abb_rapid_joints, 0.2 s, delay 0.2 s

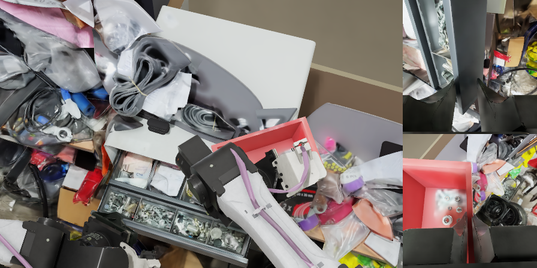R joints 52 95 82 -89 59 114, 268 -177 1350, 61 -62 -49, -76 -64 -15, 4. L joints -82 67 30 -26 -34 23, 135 113 1214, 61 -29 -74, -77 1 -64, 28. Camera -65 -126 2197, 40 13 -91, 30 -95 0
T_ROB_R: MoveAbsJ [52.3,95.2,82.0,-89.2,59.4,114.2], vmax, fine, tool0;
T_ROB_R: g_MoveTo 3.7;
T_ROB_L: MoveAbsJ [-82.4,67.3,29.9,-25.7,-34.2,22.8], vmax, fine, tool0;
T_ROB_L: g_MoveTo 27.7;

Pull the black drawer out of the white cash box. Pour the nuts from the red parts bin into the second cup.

T_ROB_R: g_MoveTo 0.0;
T_ROB_L: MoveAbsJ [-91.2,68.4,31.7,-31.9,-39.7,13.4], vmax, fine, tool0;
T_ROB_L: g_MoveTo 0.0;
